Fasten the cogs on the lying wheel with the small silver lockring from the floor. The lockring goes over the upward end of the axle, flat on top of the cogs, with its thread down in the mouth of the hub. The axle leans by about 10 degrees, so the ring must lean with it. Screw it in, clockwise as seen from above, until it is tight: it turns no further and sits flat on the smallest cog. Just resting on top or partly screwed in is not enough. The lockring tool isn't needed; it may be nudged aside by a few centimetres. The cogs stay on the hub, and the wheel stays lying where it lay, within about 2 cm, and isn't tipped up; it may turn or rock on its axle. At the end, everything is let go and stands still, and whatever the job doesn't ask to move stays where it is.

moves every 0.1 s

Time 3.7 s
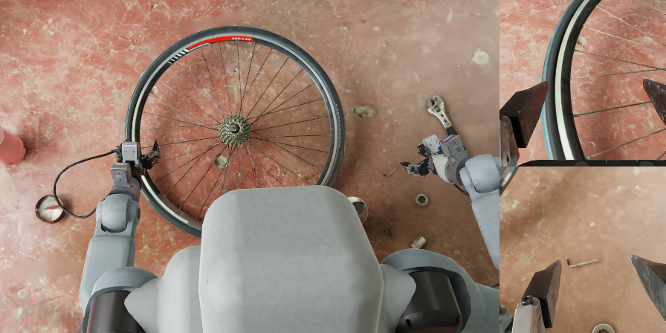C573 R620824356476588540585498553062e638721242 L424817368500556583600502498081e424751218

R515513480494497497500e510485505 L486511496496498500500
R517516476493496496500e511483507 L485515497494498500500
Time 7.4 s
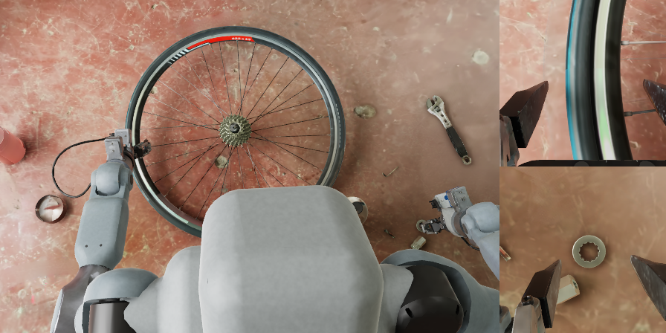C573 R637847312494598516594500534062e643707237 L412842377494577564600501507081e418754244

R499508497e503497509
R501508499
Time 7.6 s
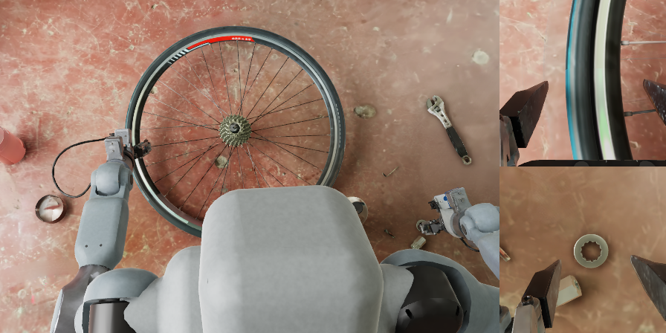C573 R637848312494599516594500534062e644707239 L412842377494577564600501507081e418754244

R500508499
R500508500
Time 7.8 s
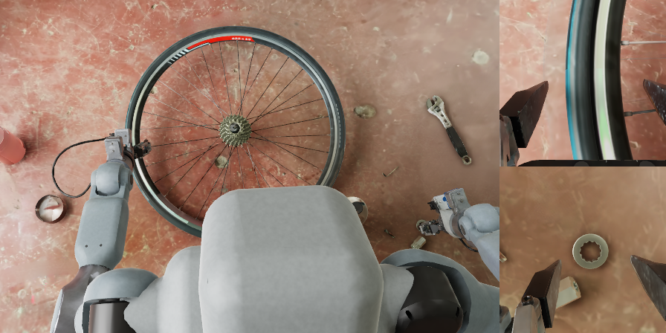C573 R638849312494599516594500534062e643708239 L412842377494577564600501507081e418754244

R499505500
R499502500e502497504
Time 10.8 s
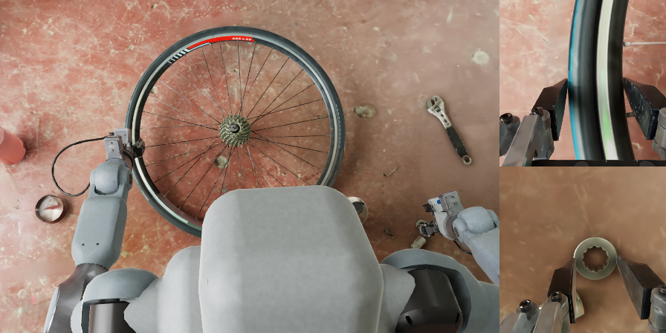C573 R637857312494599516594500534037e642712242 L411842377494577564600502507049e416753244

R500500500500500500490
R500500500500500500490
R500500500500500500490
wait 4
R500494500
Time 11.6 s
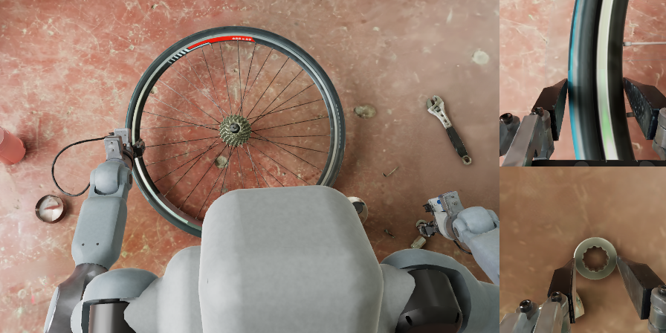C573 R637857312494599516594500534037e642712242 L411842377494577564600502507049e416753244

R500488500
R493475514
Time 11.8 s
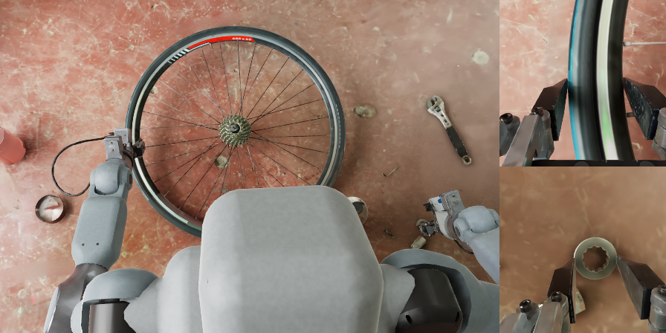C573 R636854312494599516594500534037e643709242 L411842377494577564600502507049e416753244

R484466528
R477470536502497501490e507488517
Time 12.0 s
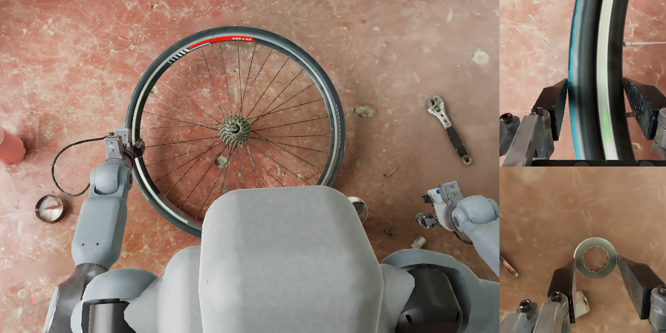C573 R633847318494599516594500534037e645707244 L411842377494577564600502507049e416753244

R477479533502496501490e505494519
R478486527500496500490
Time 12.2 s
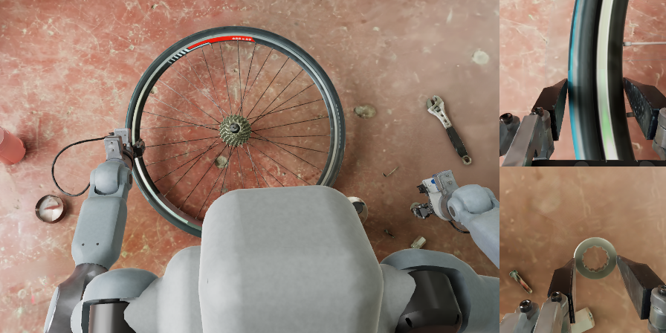C573 R628844324493598516593500537037e645706248 L411842377494577564600502507049e416753244

R485490519
R484491521501497500490
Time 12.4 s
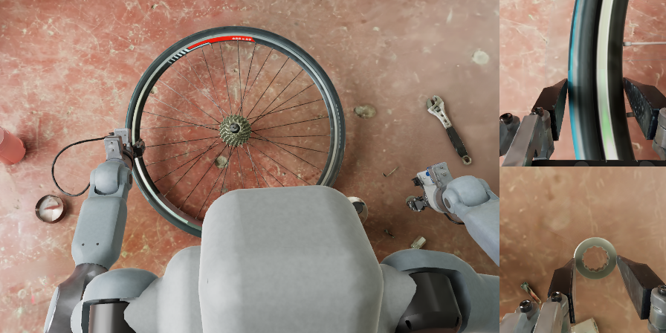C573 R625842328493598516592500539037e645707249 L411842377494577564600502507049e416753244

R481491522501495500490e501501517
R474487529501494501490e501501521
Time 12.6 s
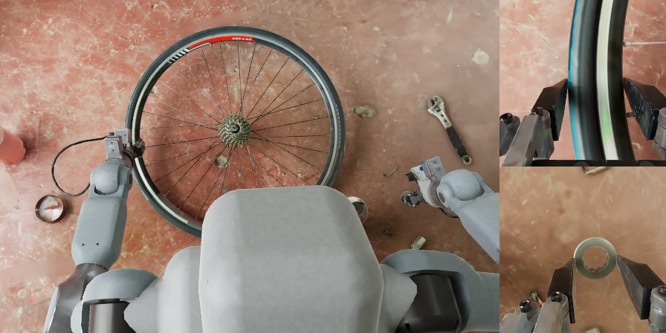C573 R621840332492598516591500542037e645708252 L411842377494577564600502507049e416753244

R485490520501495500490
R483491519501494500490
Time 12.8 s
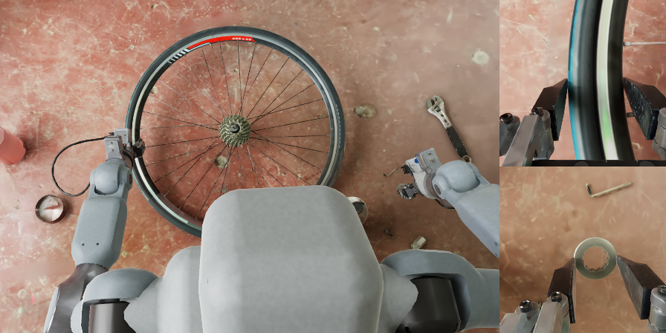C573 R618838336492598516589500545037e645708256 L411842377494577564600502507049e416753244

R478492519500493500490
R472489527501491500490
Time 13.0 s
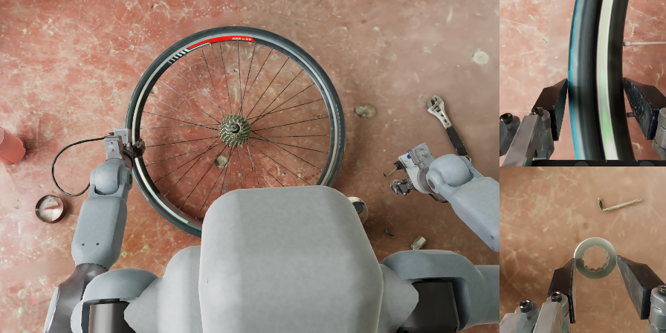C573 R612837340491598516587500550037e645708260 L411842377494577564600502507049e416753244

R484492519501494500490
R483492517501493500490
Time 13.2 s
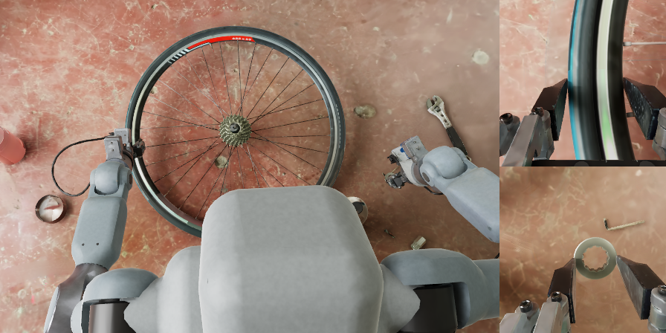C573 R609835344490598517585500553037e645707264 L411842377494577564600502507049e416753244

R479492518501491500490
R473489524502488500490
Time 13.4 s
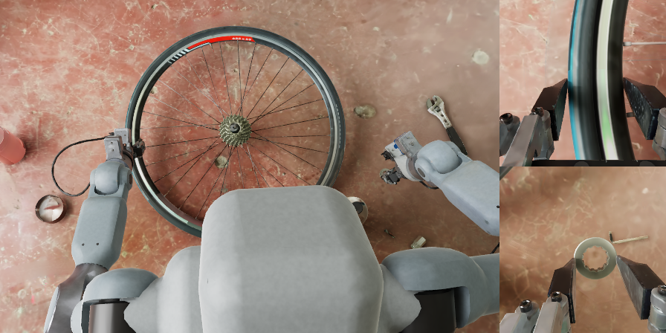C573 R604833348489598516580499560037e644706269 L411842377494577564600502507049e416753244

R481492516501492500490
R480493515501492500490e498493523
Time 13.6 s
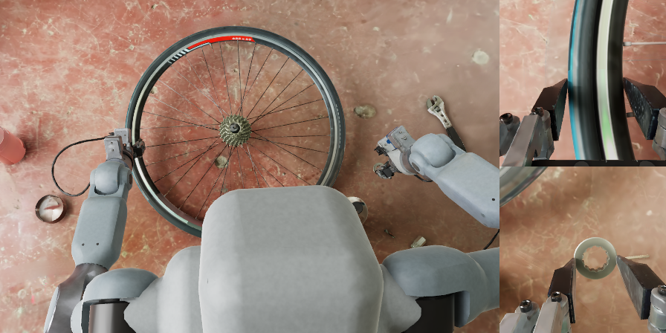C573 R599832351488598516576499565037e644705273 L411842377494577564600502507049e416753244

R476492517501490499490
R470489523501488500490
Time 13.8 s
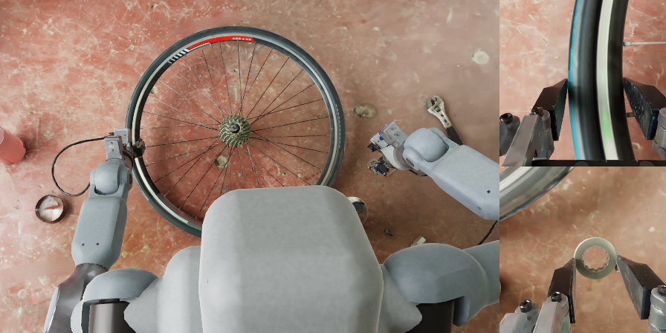C573 R594830354487598516571498570037e643704278 L411842377494577564600502507049e416753244

R480492516501492500490
R482493514501492499490
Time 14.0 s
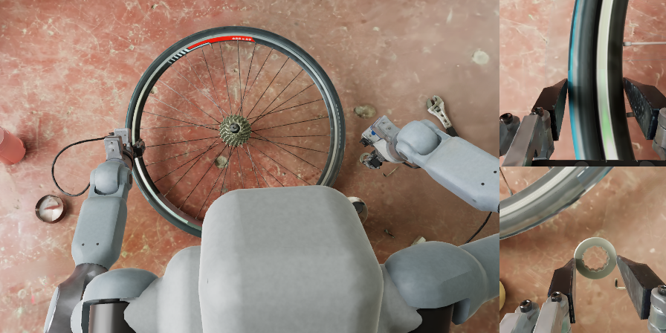C573 R590829358486598516567497574037e642704283 L411842377494577564600502507049e416753244

R477494514501490499490
R468491520502487500490
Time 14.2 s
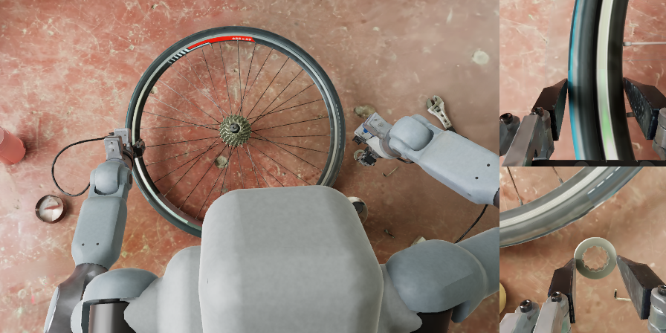C573 R584827361485598516560496580037e640703287 L411842377494577564600502507049e416753244

R481493514501492499490
R481494512501493499490e492494522
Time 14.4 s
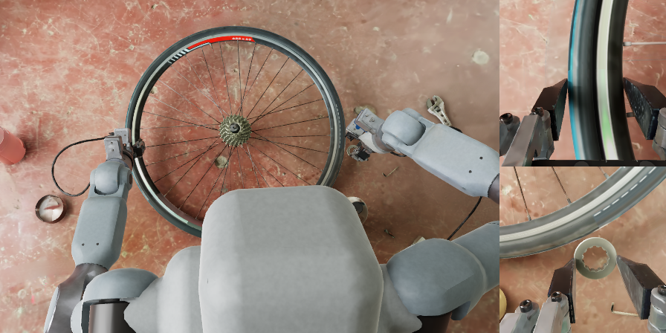C573 R579826363485598516556496583037e638703291 L411842377494577564600502507049e416753244

R476493514501490499490
R467491517501487500490
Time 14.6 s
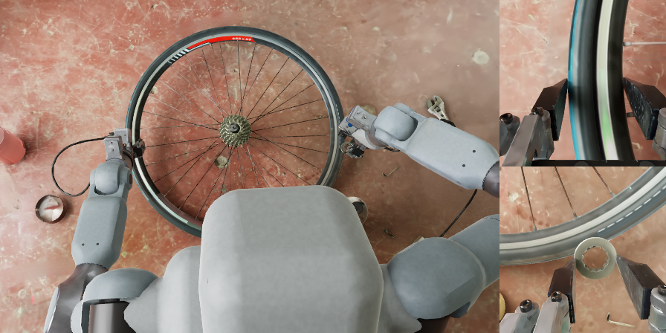C573 R575825365484598515551495586037e637702295 L411842377494577564600502507049e416753244

R479494513501492500490
R480494511501493499490
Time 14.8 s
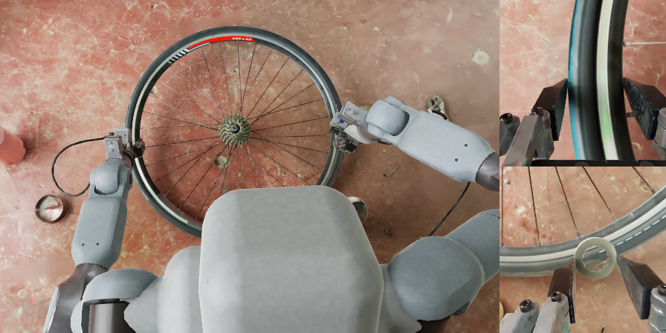C573 R569823368483597515544494590037e634702300 L411842377494577564600502507049e416753244

R475494511501490499490e487492525
R466491515501487499490
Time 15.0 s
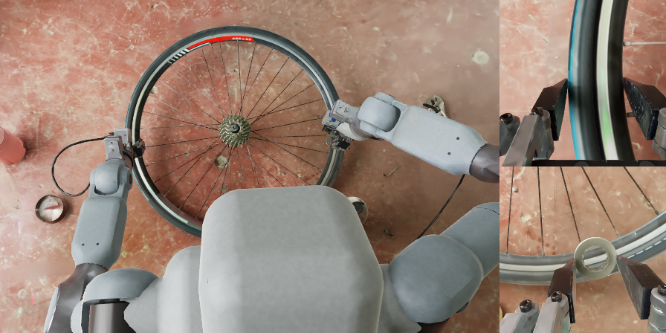C573 R562822370482597514536493593037e631701304 L411842377494577564600502507049e416753244

R481494511501492499490
R480495510501493499490
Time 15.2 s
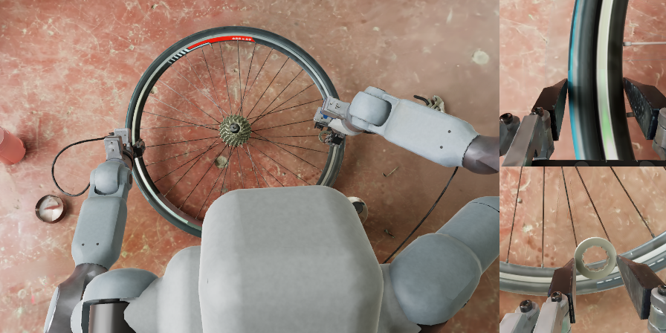C573 R558821372482597514531492595037e628701308 L411842377494577564600502507049e416753244

R475495509501490499490
R464492512502488499490e478490529
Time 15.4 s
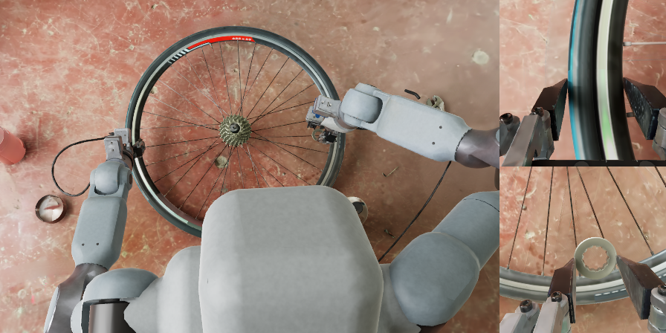C573 R553820373482597513525492597037e626701311 L411842377494577564600502507049e416753244

R478494509501493499490e484487522
R479495508501492499490
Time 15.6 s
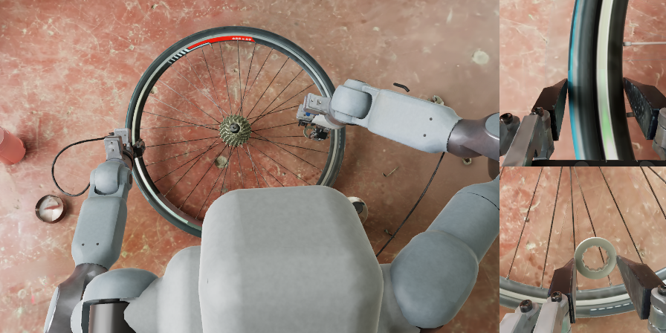C573 R547818375482597513517490598037e621698317 L411842377494577564600502507049e416753244

R475495509501490499490
R465493510501488499490
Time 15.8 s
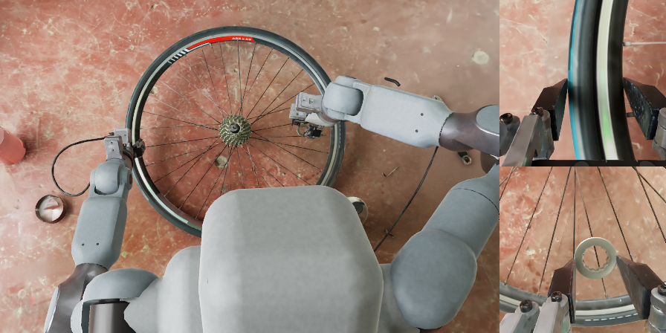C573 R540817377481597512509490599037e618697320 L411842377494577564600502507049e416753244

R478495508501492499490
R478496506501492499490e480489518
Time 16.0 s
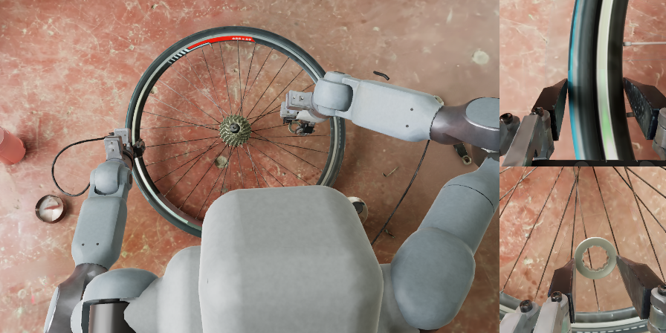C573 R536816378481597512505489599037e614697323 L411842377494577564600502507049e416753244

R473497506501490498490e475487521
R464493508502488498490
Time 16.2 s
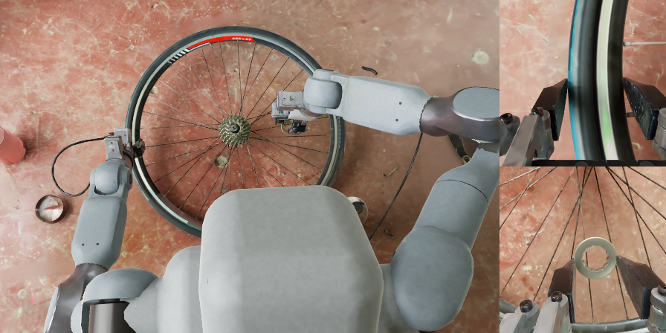C573 R530816378481598511498489599037e609694327 L411842377494577564600502507049e416753244

R479495506502492499490
R479497504501492499490
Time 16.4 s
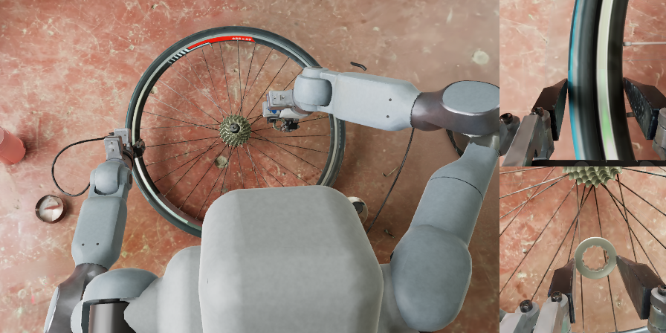C573 R524814380481598511489487599037e604693331 L411842377494577564600502507049e416753244

R473498504501490498490e472491517
R461495505502488499490e465489519
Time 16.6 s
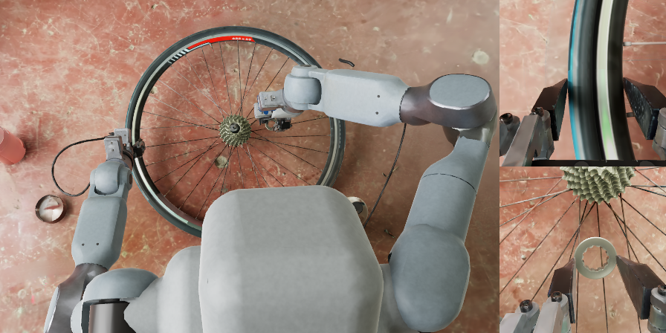C573 R519814379481598510483487598037e600692333 L411842377494577564600502507049e416753244

R478497505501493499490
R480499503501493498490
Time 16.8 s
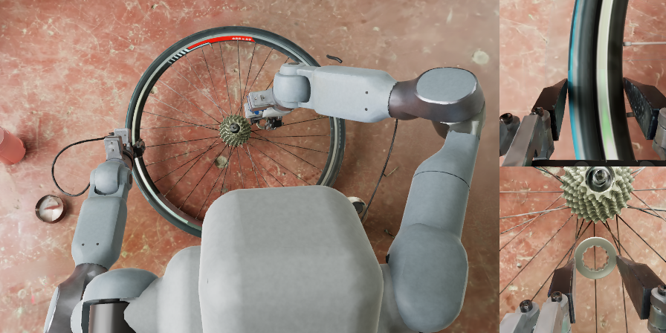C573 R512813380481598510477486596037e594690336 L411842377494577564600502507049e416753244

R473500503501490498490
R461498502501487499490
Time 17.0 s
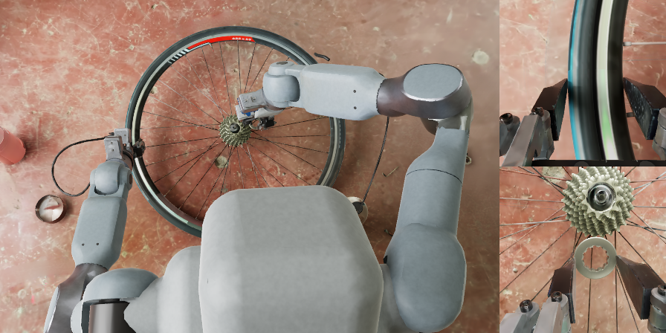C573 R505813380482598509468486594037e587690338 L411842377494577564600502507049e416753244

R477499504501493499490
R483504503501494498490
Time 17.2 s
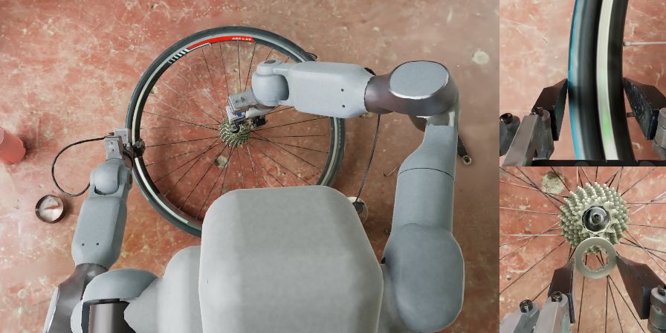C573 R500813381482598509463485592037e582690339 L411842377494577564600502507049e416753244

R483509502501493498490
R480509500501492499490
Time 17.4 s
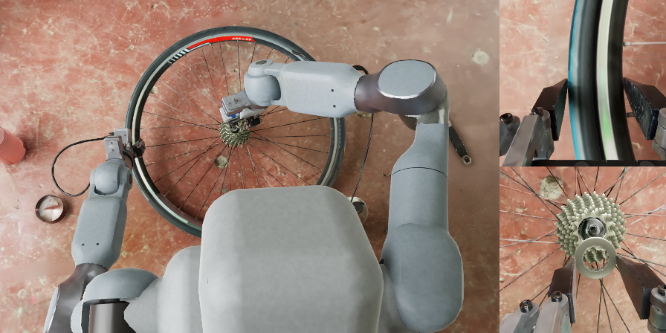C573 R497814381482598509459484590037e579690340 L411842377494577564600502507049e416753244

R486509500501494499490
R490508500500496499490
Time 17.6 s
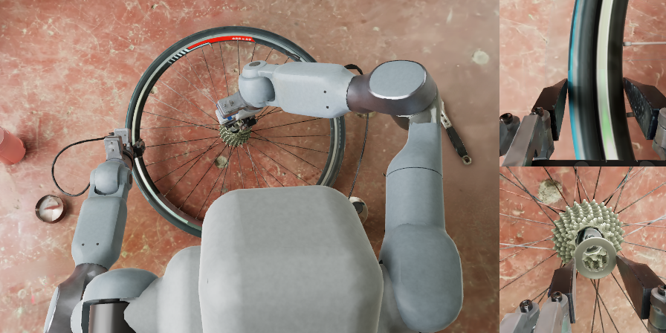C573 R493816381483598509454484587037e574691341 L411842377494577564600502507049e416753244

R491507499500496499490
R495505500
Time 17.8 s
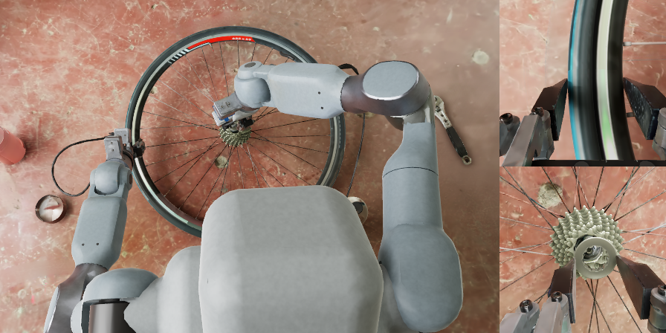C573 R491817381483598509451484586037e572692341 L411842377494577564600502507049e416753244

R499505500
R500507500
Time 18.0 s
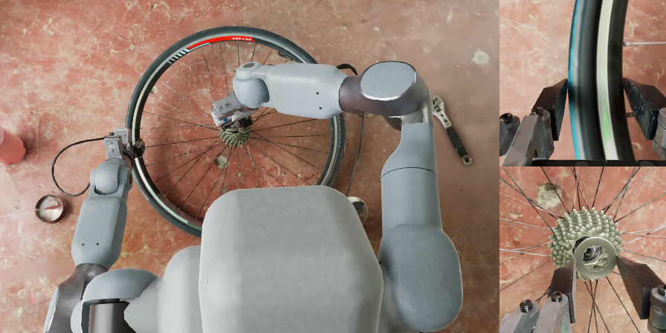C573 R491817381483598509451484586037e572692341 L411842377494577564600502507049e416753244

R501509500e501513497
R500509500e502514497
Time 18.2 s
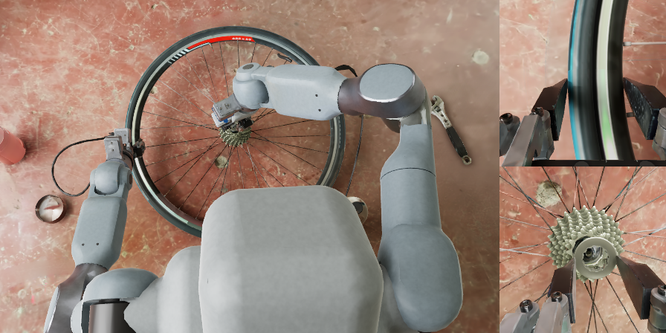C573 R491819381483598509450484585037e572694340 L411842377494577564600502507049e416753244

R500508500
R501505501
